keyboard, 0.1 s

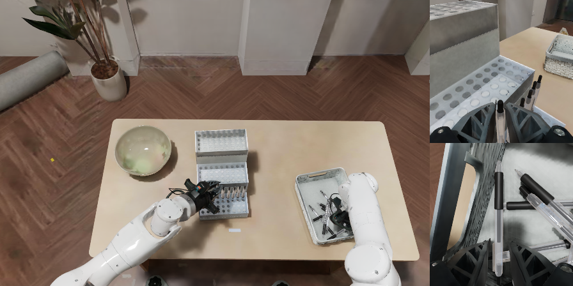R 479 1271 368, 11 98 -19, -48 22 85, 21. L 13 1128 475, 62 49 61, 69 3 -72, 9. Camera 1300, 0 87 50, 100 0 0

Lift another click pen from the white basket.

R> f1 x1 L> f6 x9
